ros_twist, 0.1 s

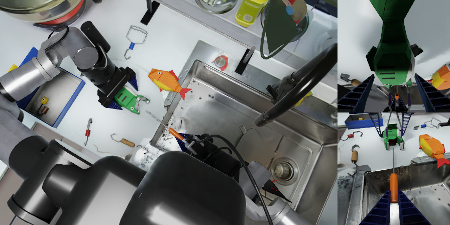R 230 44 216, 16 86 -48, 98 -19 0, 16. L 264 260 223, -7 -41 -91, 98 -18 0, 83. Camera 116 23 1203, 17 9 -98, 47 -88 0

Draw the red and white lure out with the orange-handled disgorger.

right_twist: {linear: {x: 0.012, y: 0.086, z: 0.003}, angular: {x: 0.00, y: 0.00, z: 0.00}}
right_gripper: {position: 0.000}
left_twist: {linear: {x: 0.000, y: 0.002, z: -0.014}, angular: {x: 0.00, y: 0.00, z: 0.00}}
left_gripper: {position: 0.081}
